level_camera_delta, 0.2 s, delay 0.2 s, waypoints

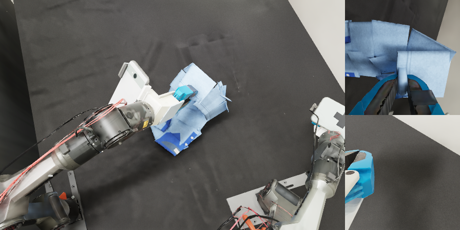R 475 864 286, 46 70 54, 78 -4 -62, 0. L 39 681 292, 49 73 48, 53 -69 49, 11. Camera 952, -1 94 33, 100 1 0

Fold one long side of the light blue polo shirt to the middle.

R500500500500499500500 L552409501526532482493
